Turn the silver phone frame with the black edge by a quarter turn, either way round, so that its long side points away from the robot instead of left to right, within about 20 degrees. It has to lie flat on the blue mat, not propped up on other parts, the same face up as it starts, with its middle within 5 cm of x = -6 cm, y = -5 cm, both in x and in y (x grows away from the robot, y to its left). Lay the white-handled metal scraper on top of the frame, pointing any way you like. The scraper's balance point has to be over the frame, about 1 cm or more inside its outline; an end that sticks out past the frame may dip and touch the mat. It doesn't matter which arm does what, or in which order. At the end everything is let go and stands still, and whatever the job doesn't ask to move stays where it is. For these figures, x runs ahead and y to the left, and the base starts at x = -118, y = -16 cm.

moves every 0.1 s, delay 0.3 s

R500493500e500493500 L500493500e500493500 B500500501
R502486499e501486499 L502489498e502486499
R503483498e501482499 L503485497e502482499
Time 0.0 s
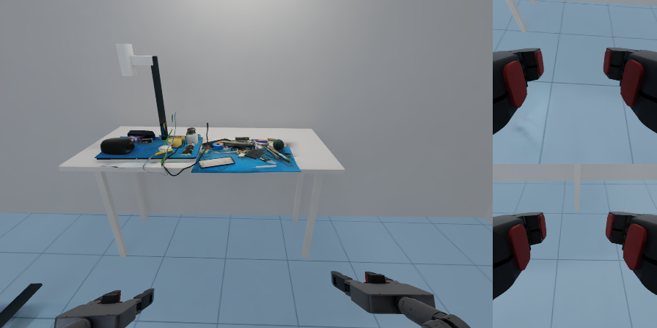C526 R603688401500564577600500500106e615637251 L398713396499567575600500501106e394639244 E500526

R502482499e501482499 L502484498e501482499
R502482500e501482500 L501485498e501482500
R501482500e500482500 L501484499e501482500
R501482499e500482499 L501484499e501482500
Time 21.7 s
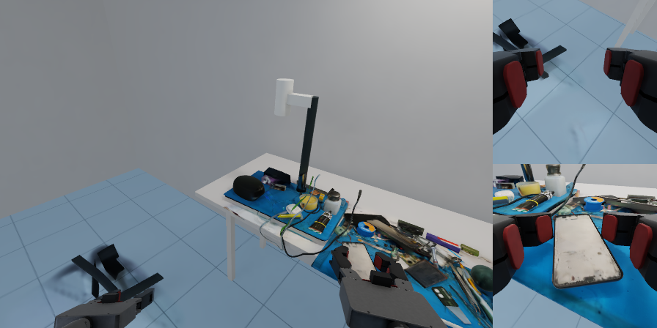C526 R593642384526531592596501473057e580631221 L398712396499566575600500501106e394639244 E500526

R505498500501523499510
R503500500500520500510e496478585
R504500500500516500511e497473572
R503501500501510499511
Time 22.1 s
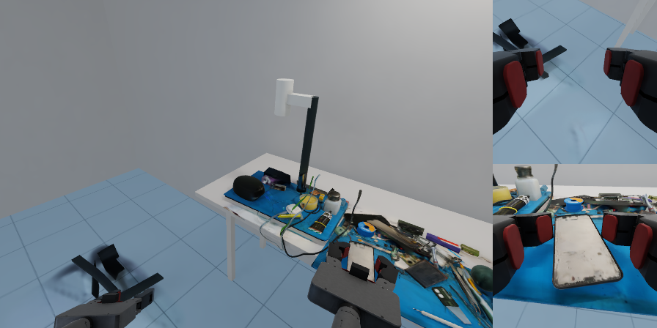C526 R594643384558530576580500440057e577631253 L398712396499566575600500501106e394639244 E500526

R502503500500506499510
R501504500500503500510e502491517
R500502500500501500510
R501500500500500500540
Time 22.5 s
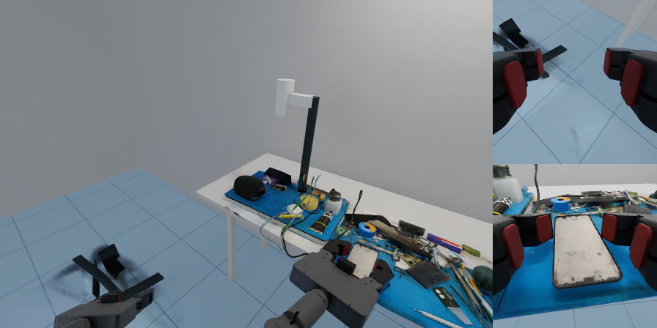C526 R595644384569530566569500428057e575624274 L398712396499566575600500501106e394639244 E500526

R501497500500500500540
R501495500500500500529e506496511
R500495500500500500527e507494513
R501497500500500500507
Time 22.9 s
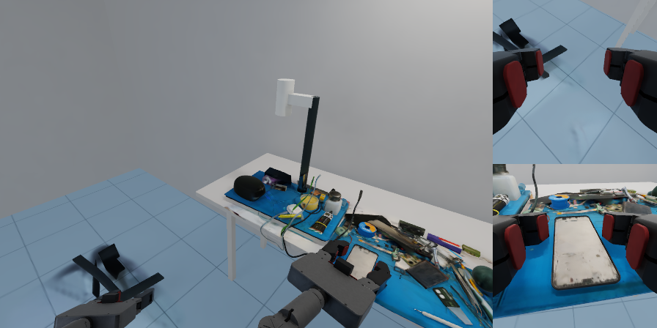C526 R595644384570530565568500427084e576622278 L398712396499566575600500501106e394639244 E500526

hold
hold
hold
R500494500
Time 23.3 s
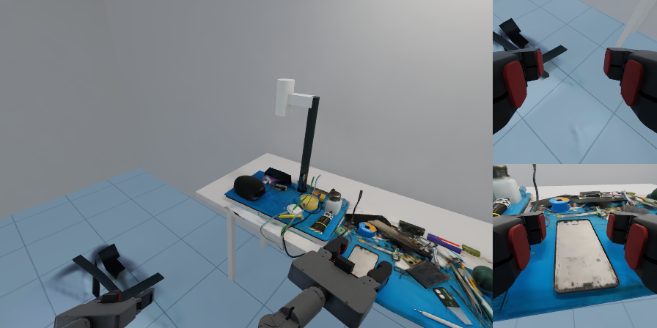C526 R595643384570530565568500427106e577621281 L398712396499566575600500501106e394639244 E500526

R500489500
R500485500500497500500
R500484500501493500500e524504507
R501489500501485500500e550515499
R503496500500479500500
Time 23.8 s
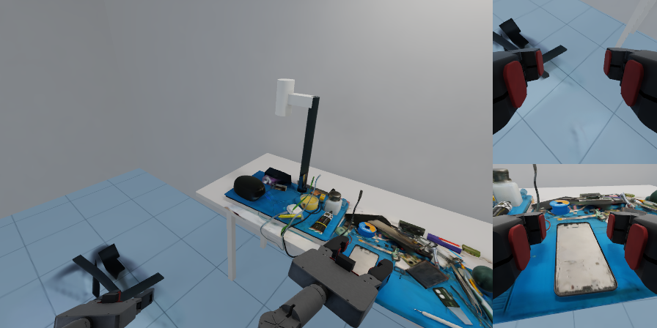C526 R594640384569530566569500428106e580621281 L398712396499566575600500501106e394639244 E500526

R504499499500477499500
R503499499501477499500
R502500499501476499500
R503500499500476499500
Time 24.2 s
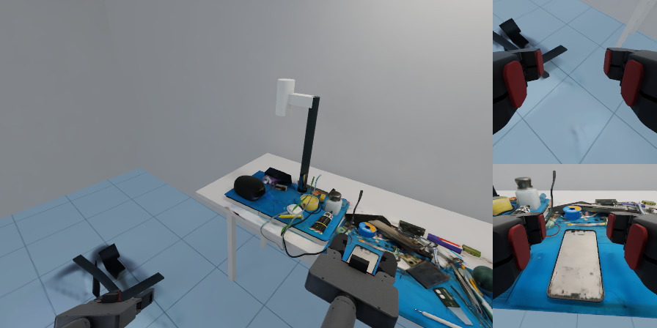C526 R594636385551530580584501446106e600626279 L398712396499566575600500501106e394639244 E500526

R503500499500476499500
R502500500501476500500e585468438
R505501501500477500500e576458425
R506502502500476499500
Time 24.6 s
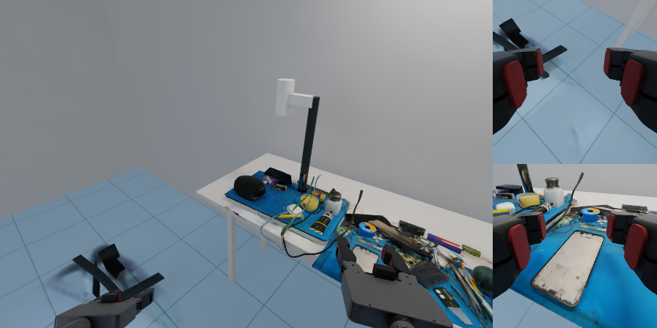C526 R594635385521528594598501478106e635625266 L398712396499566575600500501106e394639244 E500526

R507501492501476499500
R508502480500476498500
R510504473500475498500
R516505471500475498500e520413492
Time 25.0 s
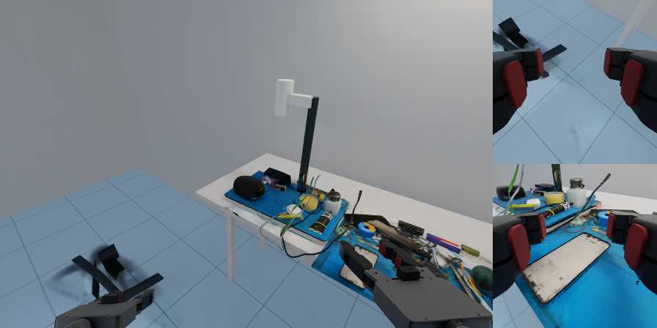C526 R596635385488527596599503512106e666604243 L398713396499567574600501501106e394639244 E500526

R525510465500475497500e513416505
R525518461497476496500e509426507
R535524446496471495500e505434505
R543527432495469495500e501450503
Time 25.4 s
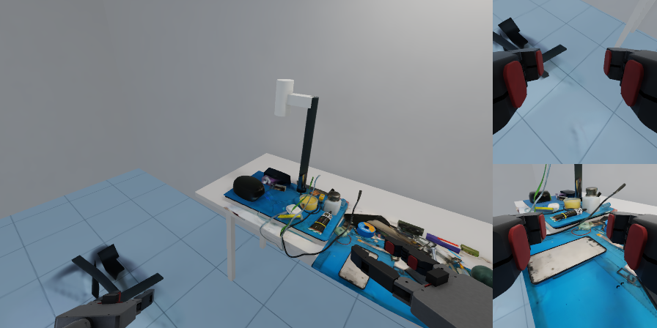C526 R599631380465522591593503535106e679577233 L398713396499567574600501501106e394639244 E500526

R548528420493468495500e500470501
R548528416493471496500e500494500
R542520429496477497500
R524509454499486500500
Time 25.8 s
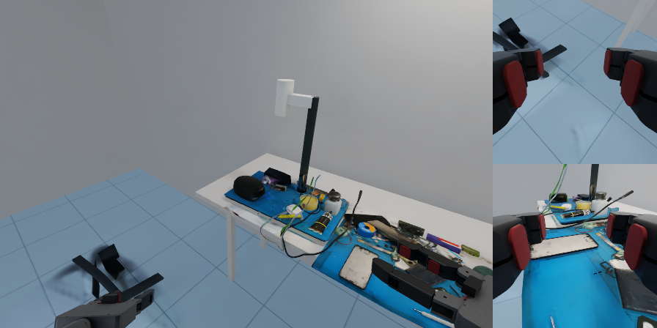C526 R610632369443519580582500558106e681562235 L398713396499567574600501501106e394639244 E500526

R517502472501492500500
R511502484501496500500
R507505490
R503504496
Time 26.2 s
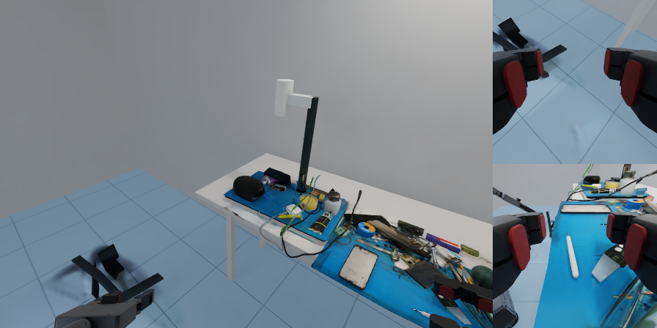C526 R626640344425526560563500578106e681564238 L398713396499567574600501501106e394639244 E500526

hold
hold
hold
R499502500499500500460
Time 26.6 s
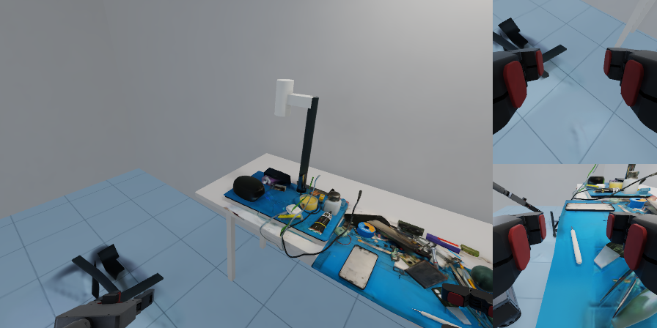C526 R628641340423525559560500580106e681566240 L398713396499567574600501501106e394639244 E500526

R499503500499500500460
R499505500500500500495
R499507501500500500476
R499507500499500500508
R499507500500500500508
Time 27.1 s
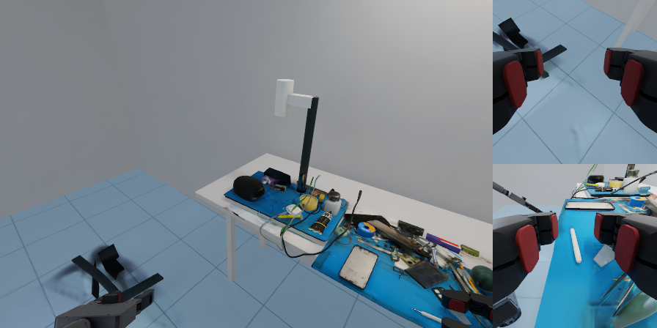C526 R628642341423526559561500580054e681567240 L398713396499567574600501501106e394639244 E500526

R499506500
R499506500500500500516
R500505500
R500505500500500500511
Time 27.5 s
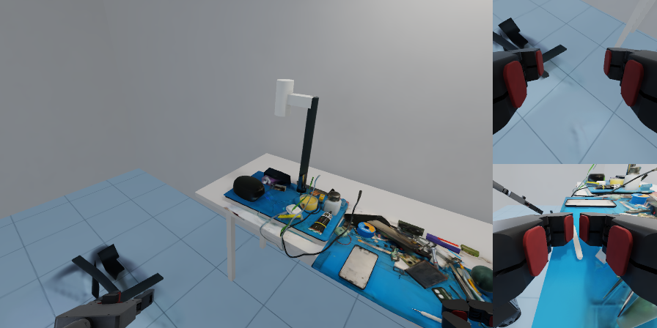C526 R627645341423526558561500580036e681568241 L398713396499567574600501501106e394639244 E500526

R499504500
R500503500500500500505e500499507
R500503499e500498506
R501502500500500500505
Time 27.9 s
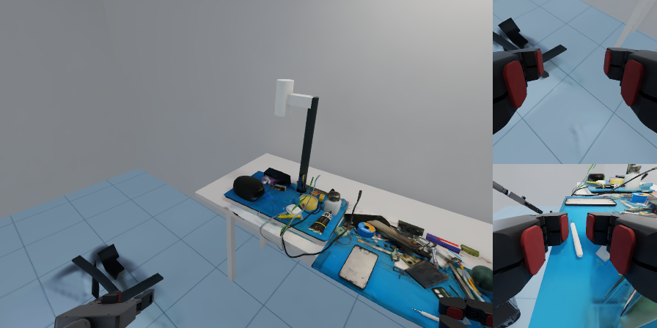C526 R627646341423525559561500579043e680570242 L398713396499567574600501501106e394639244 E500526

R500502499
R500502499
R500502499
R500503499
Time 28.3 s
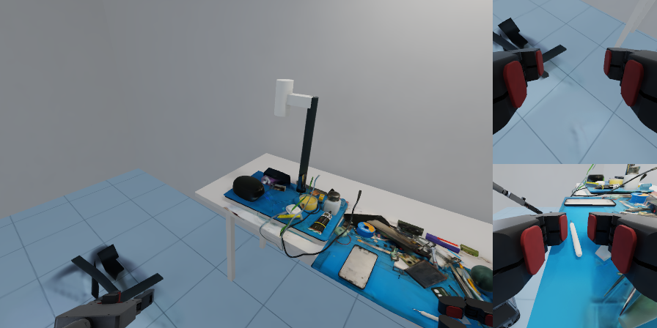C526 R627646341423524559561500579044e680570244 L398713396499567574600501501106e394639244 E500526

R500502499
R500502499
R500502499
R500500499
R500498499
R499499500500500499480
R498501501500500499480
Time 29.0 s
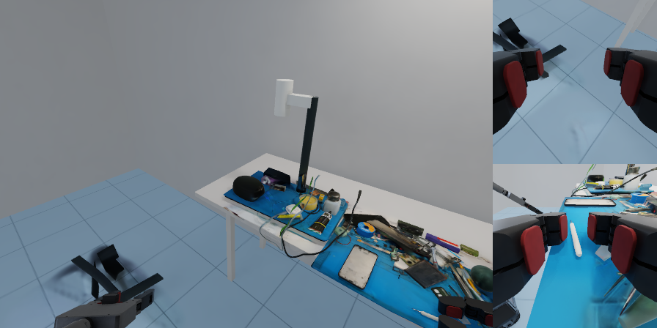C526 R627646341423524559561500579044e680570244 L398713396499567574600501501106e394639244 E500526

R497500503500500500490
R495500504499500500490
R491501507499500500496
R488500509500500500490
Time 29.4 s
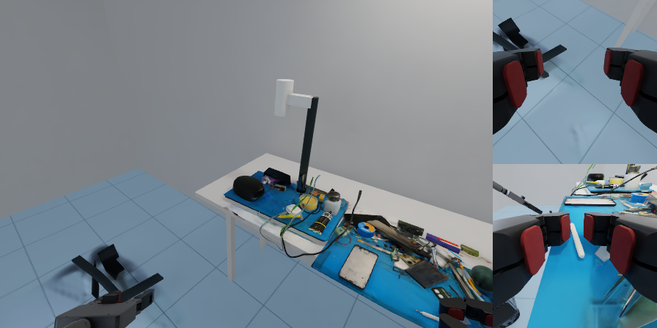C526 R627646341423525559561500579022e680569243 L398713396499567574600501501106e394639244 E500526

R491501507
R494501505
R497496502
R499492501
